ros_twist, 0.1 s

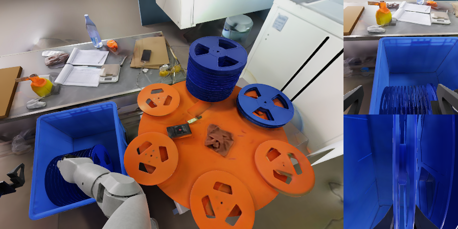R 522 79 -154, 19 -10 -98, -3 99 -11, 18. L 449 250 184, 94 1 -35, 2 -100 0, 89. Base. Camera 149 -329 812, 55 -14 -83, -23 -97 1

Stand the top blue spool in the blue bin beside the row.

right_twist: {linear: {x: -0.003, y: 0.007, z: -0.012}, angular: {x: 0.00, y: 0.00, z: 0.00}}
right_gripper: {position: 0.000}
left_twist: {linear: {x: 0.000, y: 0.000, z: 0.000}, angular: {x: 0.00, y: 0.00, z: 0.00}}
left_gripper: {position: 0.089}
cmd_vel: {linear: {x: 0.000, y: 0.000}, angular: {z: 0.00}}
